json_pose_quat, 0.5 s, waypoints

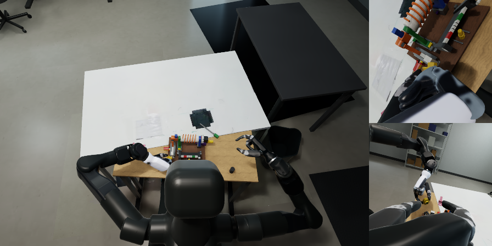R 359 -231 344, -1 99 -12, 96 4 28, 32, tips -22 104 165, -24 156 181, -27 98 112, -47 103 114, -64 103 107. L 383 113 118, 65 -26 -71, -73 -48 -49, 34, tips 48 107 158, 50 165 163, 42 111 103, 62 113 95, 77 117 89. Camera -90 27 1272, 52 -1 -85, -1 -100 0
{"right": {"position": [0.359, -0.231, 0.344], "rotation": [0.399, -0.447, -0.602, -0.528], "gripper": 0.032, "thumb": [-0.022, 0.104, 0.165], "index": [-0.024, 0.156, 0.181], "middle": [-0.027, 0.098, 0.112], "ring": [-0.047, 0.103, 0.114], "little": [-0.064, 0.103, 0.107]}, "left": {"position": [0.383, 0.113, 0.118], "rotation": [0.073, -0.775, 0.506, -0.372], "gripper": 0.034, "thumb": [0.048, 0.107, 0.158], "index": [0.050, 0.165, 0.163], "middle": [0.042, 0.111, 0.103], "ring": [0.062, 0.113, 0.095], "little": [0.077, 0.117, 0.089]}}

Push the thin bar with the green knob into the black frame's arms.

{"right": {"position": [0.394, -0.186, 0.370], "rotation": [0.436, -0.442, -0.553, -0.555], "gripper": 0.035, "thumb": [-0.022, 0.104, 0.164], "index": [-0.024, 0.155, 0.181]}, "left": {"position": [0.379, 0.061, 0.123], "rotation": [0.075, -0.707, 0.580, -0.398], "gripper": 0.000}}
